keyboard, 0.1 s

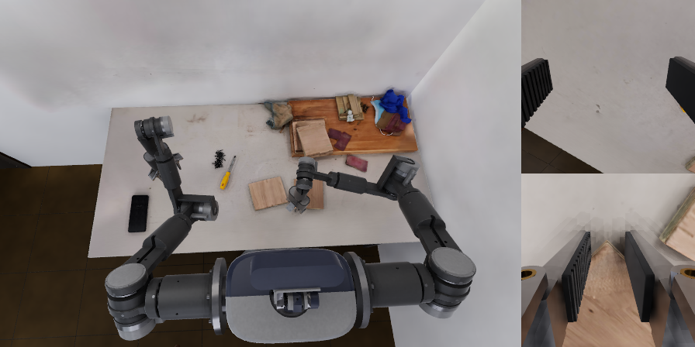R 135 1263 286, 0 100 -1, -69 1 72, 24. L -381 1106 390, -2 100 -8, 74 7 67, 75. Camera 1284, -1 94 33, 100 1 0

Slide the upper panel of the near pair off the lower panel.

R> d9 w4 q1 z2
